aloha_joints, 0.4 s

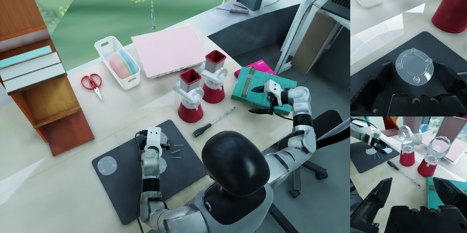R joints -9 -66 -26 36 29 2 86, 267 -341 153, 65 60 -46, 71 -70 9, 84. L joints -38 17 -23 10 -19 46 -12, 382 17 13, 63 -49 -60, -62 -79 0, 84. Camera -103 229 1017, 45 -28 -85, -52 -85 0
[-0.667, 0.302, -0.403, 0.168, -0.327, 0.805, -0.209, 1.00, -0.163, -1.150, -0.447, 0.633, 0.499, 0.035, 1.509, 1.00]

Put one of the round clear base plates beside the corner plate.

[-0.664, 0.297, -0.407, 0.174, -0.324, 0.802, -0.210, 0.42, -0.163, -1.150, -0.447, 0.633, 0.499, 0.035, 1.509, 1.00]
